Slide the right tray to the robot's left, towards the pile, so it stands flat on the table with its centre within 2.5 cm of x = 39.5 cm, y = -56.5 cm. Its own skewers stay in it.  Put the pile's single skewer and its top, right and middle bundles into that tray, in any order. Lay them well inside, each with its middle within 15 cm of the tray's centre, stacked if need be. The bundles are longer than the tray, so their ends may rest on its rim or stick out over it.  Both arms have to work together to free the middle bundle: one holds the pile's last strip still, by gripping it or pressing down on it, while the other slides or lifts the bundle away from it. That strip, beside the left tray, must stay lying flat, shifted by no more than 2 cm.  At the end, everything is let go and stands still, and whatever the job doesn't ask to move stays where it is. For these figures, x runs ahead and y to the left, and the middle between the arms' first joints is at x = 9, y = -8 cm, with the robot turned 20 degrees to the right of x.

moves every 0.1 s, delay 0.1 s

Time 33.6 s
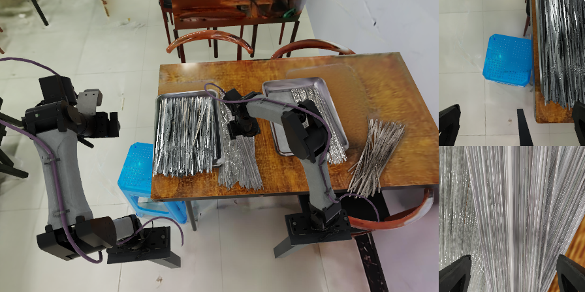C561 R518731391501599512597497522068 L410660357498588548600500505090

R499504507
R500506505
R501507504
R502509503
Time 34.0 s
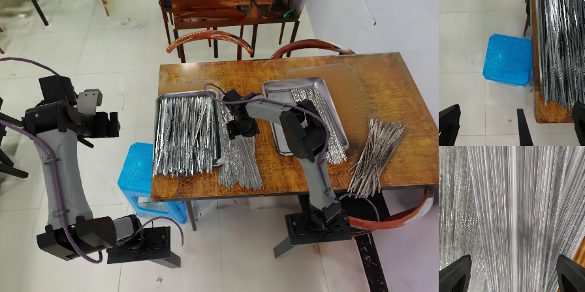C561 R517733392500599514597497522068 L410660357498588548600500505090

R503510502
R503508501
R503506501
R504506501
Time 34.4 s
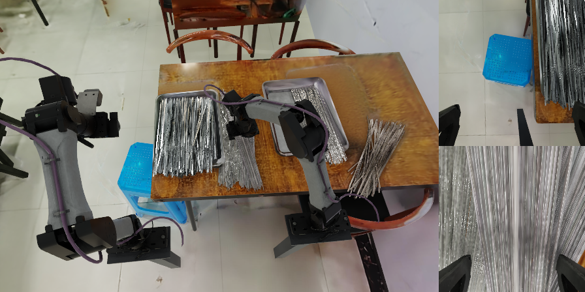C561 R517734392499599514597497522068 L410660357498588548600500505090

R504506501
R504506501
R504506501
R504506501
R503506500
R502505500
R502505499
R502505499
R502505499
R502506499
R502505499
R502505499
R502505499
R502505499
R502506499499500500460
R502505499499500500460
R503502498499500499460
R502502497498500500460
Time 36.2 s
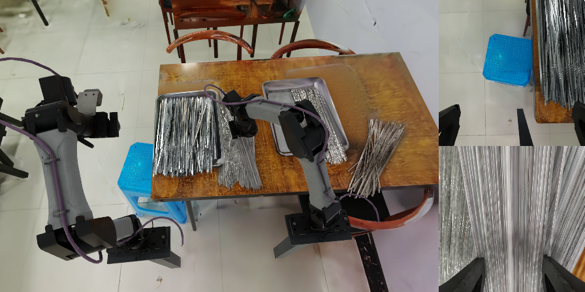C561 R517734393500599515597497522044 L410660357498588548600500505090

R501502496497500500460
R501502496498500500460
R502481499499501502490
R503459502501502503490
R505439504503503504490
R506419506505504506490
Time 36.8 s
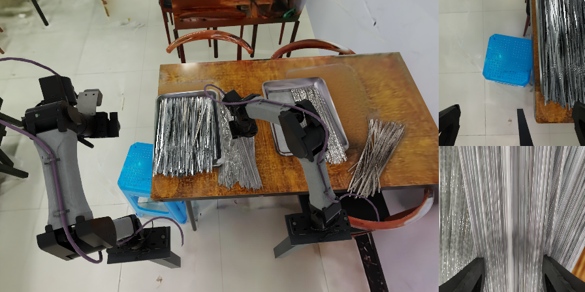C561 R517734393500599515598497522044 L410660357498588548600500505090

R503422507506504506490
R497430510508503508490
R498428520511503510490
R504423527512503510490
